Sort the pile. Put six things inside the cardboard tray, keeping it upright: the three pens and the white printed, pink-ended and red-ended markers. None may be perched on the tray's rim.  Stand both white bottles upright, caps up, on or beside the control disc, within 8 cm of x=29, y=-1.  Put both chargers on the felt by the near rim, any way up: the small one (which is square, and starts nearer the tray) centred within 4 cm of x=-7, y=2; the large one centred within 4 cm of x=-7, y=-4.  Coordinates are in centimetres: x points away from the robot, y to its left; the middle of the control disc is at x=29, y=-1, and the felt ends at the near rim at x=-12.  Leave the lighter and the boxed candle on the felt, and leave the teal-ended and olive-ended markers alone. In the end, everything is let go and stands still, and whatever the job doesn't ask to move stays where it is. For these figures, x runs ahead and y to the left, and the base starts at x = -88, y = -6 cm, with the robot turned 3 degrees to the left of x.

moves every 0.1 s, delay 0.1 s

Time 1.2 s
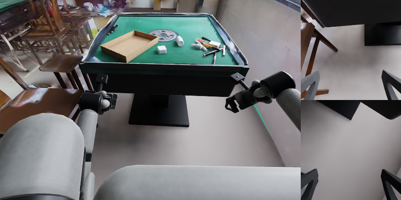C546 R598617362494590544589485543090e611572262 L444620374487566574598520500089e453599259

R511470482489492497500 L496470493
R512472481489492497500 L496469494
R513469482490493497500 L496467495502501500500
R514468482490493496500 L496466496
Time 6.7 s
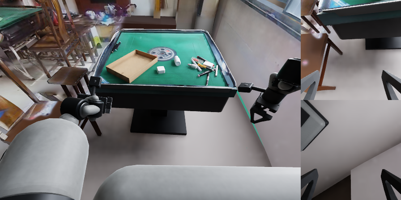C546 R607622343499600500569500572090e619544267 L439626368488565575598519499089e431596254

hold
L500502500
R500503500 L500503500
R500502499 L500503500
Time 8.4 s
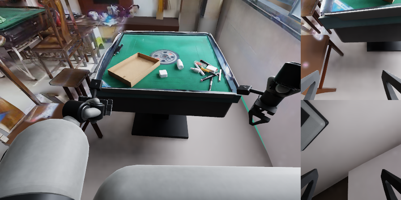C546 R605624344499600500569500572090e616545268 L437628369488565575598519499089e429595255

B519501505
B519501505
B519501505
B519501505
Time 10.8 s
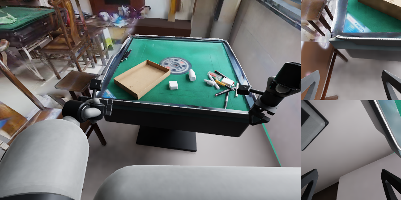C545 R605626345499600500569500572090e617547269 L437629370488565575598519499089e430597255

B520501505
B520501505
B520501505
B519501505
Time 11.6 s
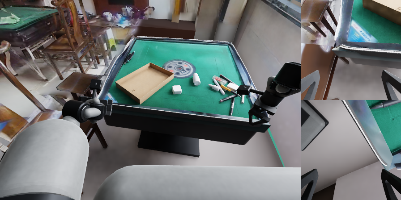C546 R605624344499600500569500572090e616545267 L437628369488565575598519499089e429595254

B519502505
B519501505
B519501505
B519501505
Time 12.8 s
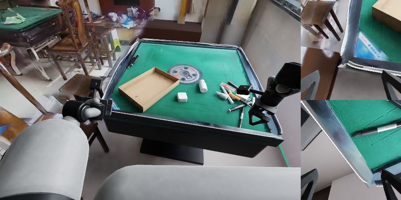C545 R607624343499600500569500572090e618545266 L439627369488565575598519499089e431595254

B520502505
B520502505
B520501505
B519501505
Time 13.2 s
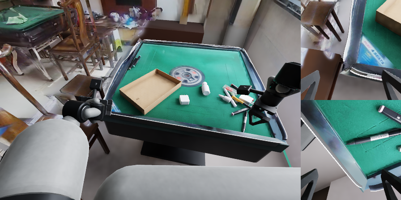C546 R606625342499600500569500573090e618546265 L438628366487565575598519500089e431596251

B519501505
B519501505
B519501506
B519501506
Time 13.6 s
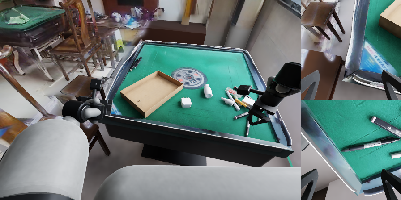C546 R603623344499600500569500572090e615544268 L435627370488565575598519499089e427594255

B519501505
B519501505
B519501505
B519501505
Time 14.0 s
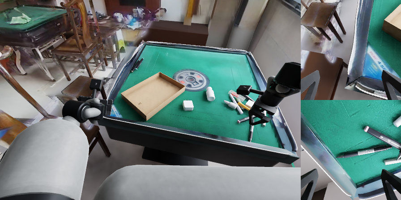C545 R610624348499600500567500574090e624545272 L442627369486565575598519502089e437595254

B519501506
B519501506
B519502505
B519502505
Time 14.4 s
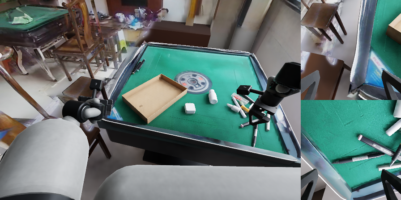C545 R606624344499600500569500572090e617545268 L438627370488565575598519499089e429595255

B520502505
B520501505
B520501505
B519501506
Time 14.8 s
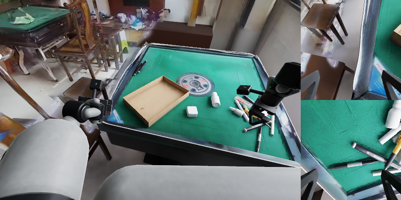C545 R606623346499600500569500573090e618544269 L438627370488565575598519500089e430594255

B519501506
B519501505
B519501505
B519501505
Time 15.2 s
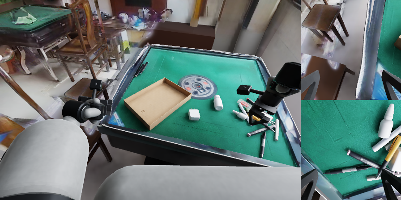C546 R608624344499600500569500572090e620545267 L440628369488565575598519499089e432595254

B519501505
B519501505
B519501506
B519501506
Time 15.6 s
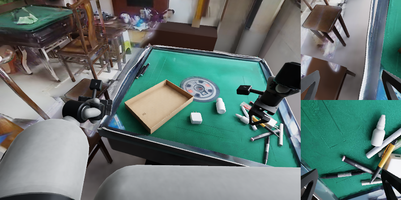C546 R604626349499600500568500573090e617547272 L436629372487565575598519500089e429597257

B520501506
B520501505
B520501505
B519501505
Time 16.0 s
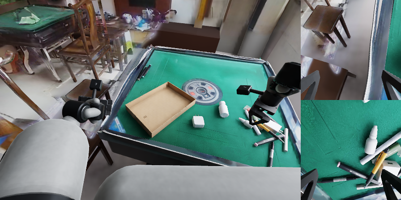C546 R605623344499600500569500572090e617544267 L437626369488565575598519499089e429594254

B519502505
B519502505
B519502506
B519501506
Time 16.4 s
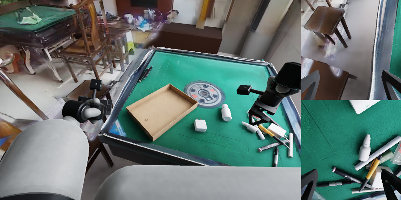C545 R610624346499600500569500573090e622545269 L442628370487565575598519500089e434595255

B519501505
B519501505
B519501505
B520501505
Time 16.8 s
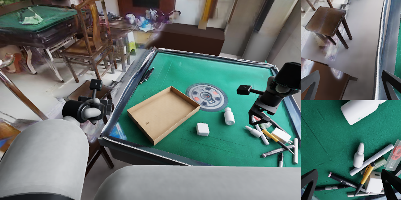C546 R604621344499600500569500572090e616542267 L436624369488565575598519499089e428592255

B520501506
B520501506
B519501505
B519501505
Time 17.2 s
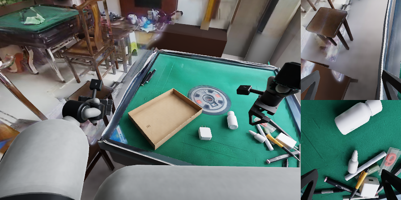C546 R604623345499600500569500572090e615544268 L436627371488565575598519499089e428594256

B519501505
B519501505
B519501505
B519501505
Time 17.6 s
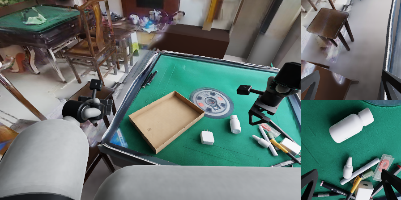C546 R607621344499600500569500572090e619542267 L439624369488565575598519499089e431592254

B519501505
B519501506
B520501506
B515501504
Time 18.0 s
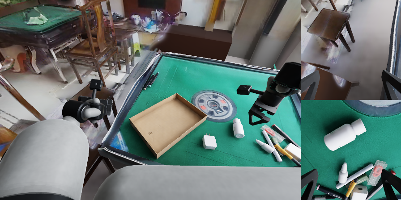C546 R604625346499600500569500573090e616546269 L436629370487565575598519500089e428596255

B510501502
B505501501
hold
hold
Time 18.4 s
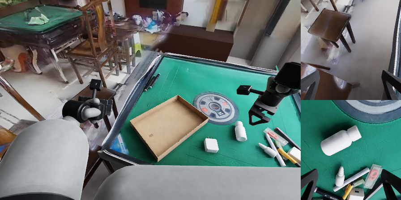C546 R609621341499600500570500571090e620540263 L442624369489565575598519497089e432592255

hold
R503501491501493501500
R506502482502486502500
R510505472501483502491
R512506469500482502491
R511505470500482503490
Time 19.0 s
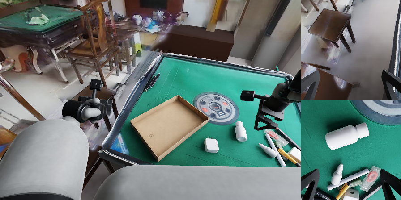C546 R611622334495600504552499585080e622532257 L442624369489565575598519497089e432592255

R512504471500482503495
R511506469500482503492
R510506469500482503495
R512504471500482503492
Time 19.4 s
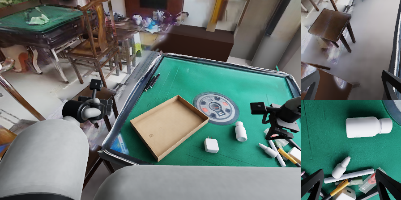C546 R613624324488599504527499596070e621519252 L442624369489565575598519497089e432592255

R514504472500482502495
R515504471499482502492
R512505470499481503495
R512505471499482503492
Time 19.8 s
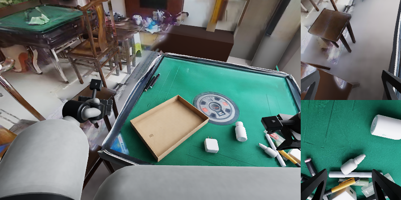C546 R616625314482598501500499600060e620513250 L442624369489565575598519497089e432592255

R512506471499482503500
R512505471498482503492
R511505471498482503495
R511505471498482503493
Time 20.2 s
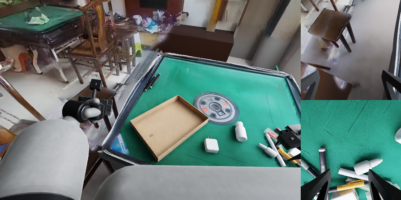C546 R619627304478597496474498596050e619512251 L442624369489565575598519497089e432592255

R510506470498481503500
R511506470497481503492
R510505471497482503495
R510504474498482503492
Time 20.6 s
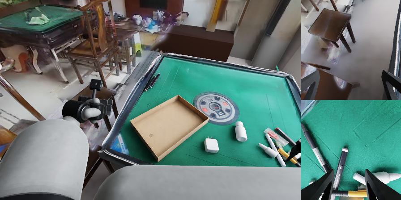C546 R623629292476596487449499586040e620514251 L442624369489565575598519497089e432592255

R509504474497481503495
R506503484498489501500
R504504487498491501495
R504505485498489502495
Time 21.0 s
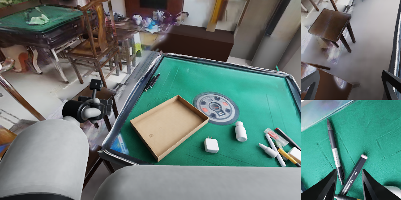C546 R625630285477595480433500575034e620516252 L442624369489565575598519497089e432592255

R504506483498489502500
R503505488499493502500
R501505493499496501500
R501507495
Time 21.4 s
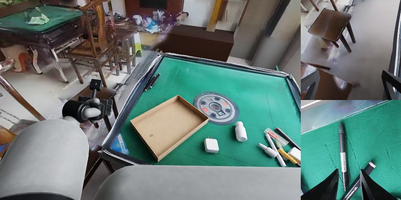C546 R626632280477594476425499567030e621518252 L442624369489565575598519497089e432592255

R501508496499498500500
R503508496
R502508497499498500500
R501507496
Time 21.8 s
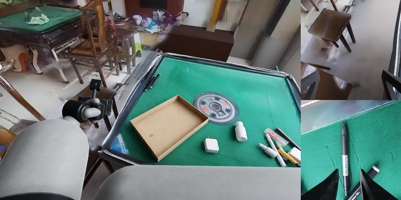C546 R627635280478594475424500565030e621520252 L442624369489565575598519497089e432592255

R501506496500498501500
R501503497
R501501498
hold
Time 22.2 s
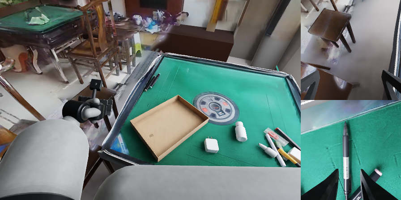C546 R627637279478594475423499564030e622522252 L442624369489565575598519497089e432592255

hold
R501502498
R502505496499499499500
R501504496
R501505497
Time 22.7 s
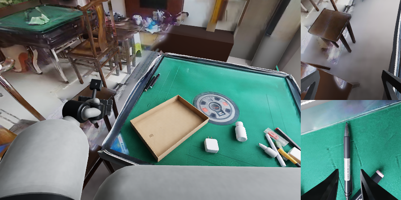C546 R626638278477594474423499563030e622523252 L442624369489565575598519497089e432592255

R502505497499498500500
R502505497
R502505498
R501506497
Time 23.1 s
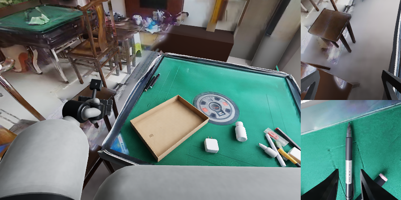C546 R627640277478594473422499562030e622525252 L442624369489565575598519497089e432592255

R501505498
R501505498
R502506500
R501505500
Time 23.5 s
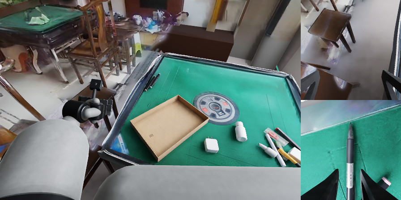C546 R628642277478594473422500562030e623526252 L442624369489565575598519497089e432592255

R500506500
R501506500
R501505499
R501504499
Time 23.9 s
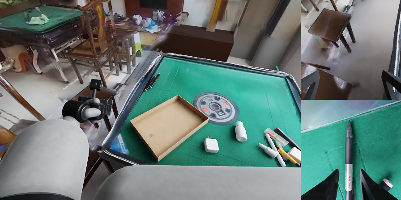C546 R627644277477594473422499562030e623529252 L442624369489565575598519497089e432592255

R502505499
R502505499
R502505498
R502505499
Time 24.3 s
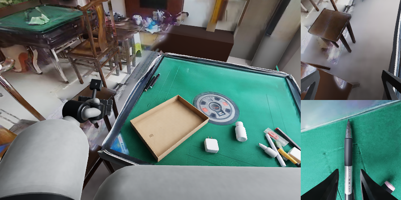C546 R627646277477594473422498562030e623530252 L442624369489565575598519497089e432592255

R502506499
R502506499
R502505498
R502506498
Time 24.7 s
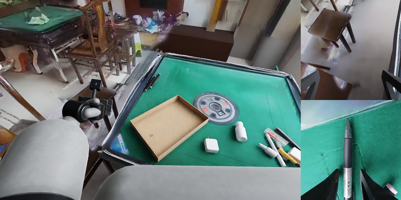C546 R627648277477594473422498562030e623532252 L442624369489565575598519497089e432592255

R500500500500500500500
hold
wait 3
R501499500500500498500
R501499500500500498470
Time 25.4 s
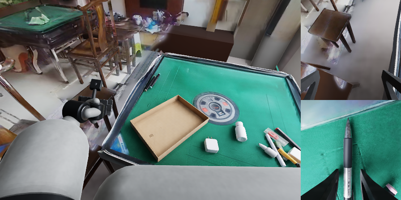C546 R627648277477594473422498562030e623532252 L442624369489565575598519497089e432592255

R501499501501500498470
R498499501500500500484
R498499500500500500488
R498499500500500501488
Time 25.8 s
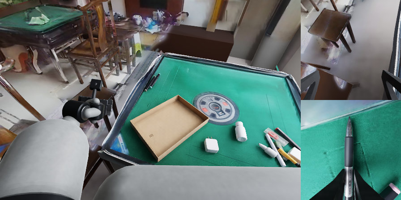C546 R628648277479594473421500562013e623531252 L442624369489565575598519497089e432592255

R498499500500500501488
R498494500
R499488501
R499479500
R504472502
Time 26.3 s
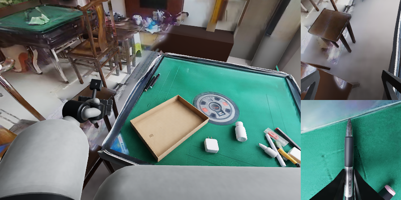C546 R626645277478594473421499562013e623528252 L442624369489565575598519497089e432592255

R504467502
R503464501
R502475500
R503489500
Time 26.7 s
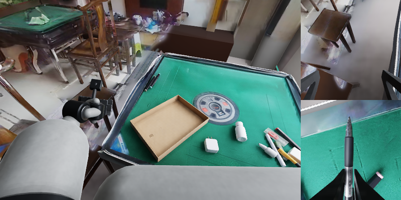C546 R627634278479594474421500562013e621520252 L442624369489565575598519497089e432592255

R500497499
R499498498
R499499498
R499499499
R500499498
R500499498
hold
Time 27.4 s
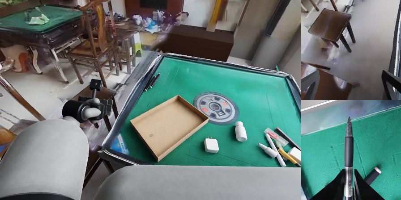C546 R627633278479594474421499562013e621518252 L442624369489565575598519497089e432592255

hold
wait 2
R486499506500504500490
R472499513500509500490
R470499515500510499490
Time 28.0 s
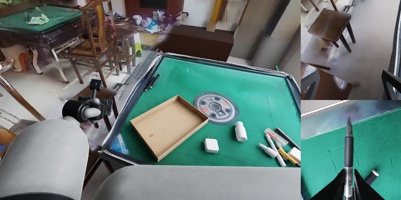C546 R621633279475593474425499567013e621517252 L442624369489565575598519497089e432592255

R473498517501510499490
R472498517501510498490
R470498517500510499490
R470498517500510499490
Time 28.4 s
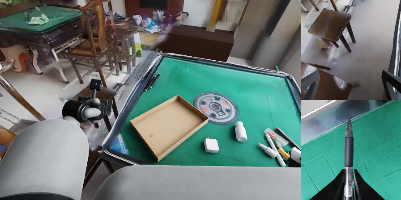C546 R609633285472593478436499576013e620516252 L442624369489565575598519497089e432592255

R470499518501511499490
R466499517501510500490
R467498517500510500490
R468498518500511499490
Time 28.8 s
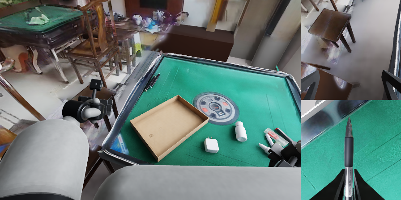C546 R598633291470594482446499584013e620516251 L442624369489565575598519497089e432592255

R468498517500511499490
R467499516500510500490
R466499517500511500490
R466498516500511500490
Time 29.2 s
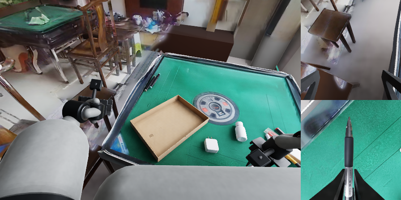C546 R584633298468594487462500592013e621519251 L442624369489565575598519497089e432592255

R465497516500510501490
R466498516500510500490
R466498516500510500490
R464497517500510501490
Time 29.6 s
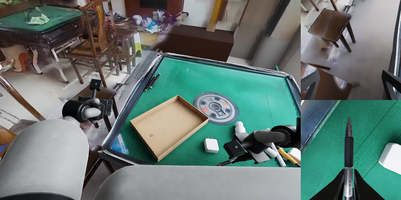C546 R571633304467594492476500597013e622527252 L442624369489565575598519497089e432592255

R465498517500511501490
R465498517500511501490
R464497517500510501490
R463497517500510501490e491526517
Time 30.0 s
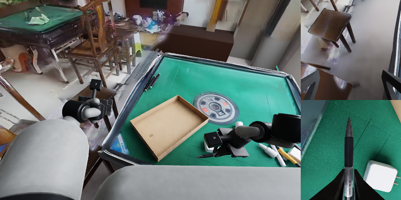C546 R558633310466594497492500600013e622538255 L442624369489565575598519497089e432592255

R464497518500510501490e488522521
R468493527503510499490
R468492531504511499490
R464497519501510501490
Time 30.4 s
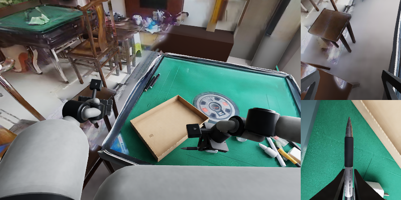C546 R545632318466594502506500600013e618550262 L442624369489565575598519497089e432592255

R463499516500510501490
R465499517500511500490e477526526
R464498516500511501490e474524526
R465496520501511500490
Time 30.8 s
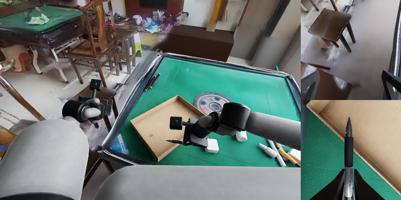C546 R531633322466594506521502598013e609563270 L442624369489565575598519497089e432592255

R465496521501511500490
R464497518500510501490
R463498515500510501490
R464499515500511501490
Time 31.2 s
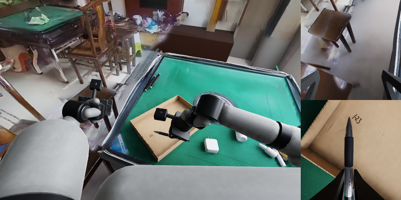C546 R519632330468594512535500594013e597574277 L442624369489565575598519497089e432592255

R464499516500511501490
R465501516500511501490
R468503516500511500490
R479502510500507500490e474509506
